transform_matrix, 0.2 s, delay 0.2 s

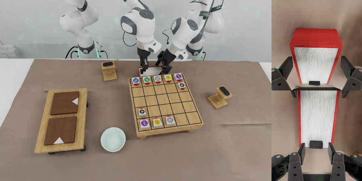R 309 5 92, 1 1 -100, 98 19 2, 46. L 297 101 53, 8 -41 -91, 98 17 1, 87. Camera 1052 -54 873, -59 1 -81, 0 100 2
right matrix: -0.185 0.983 0.014 0.309 0.983 0.185 0.012 0.005 0.009 0.016 -1.000 0.092; gripper: 0.046
left matrix: -0.157 0.985 0.077 0.297 0.897 0.174 -0.406 0.101 -0.413 0.006 -0.911 0.053; gripper: 0.087

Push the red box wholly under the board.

right matrix: -0.404 0.907 0.116 0.292 0.913 0.409 -0.014 0.009 -0.060 0.100 -0.993 0.096; gripper: 0.066
left matrix: -0.156 0.986 0.067 0.305 0.891 0.169 -0.421 0.142 -0.426 -0.006 -0.905 0.108; gripper: 0.088
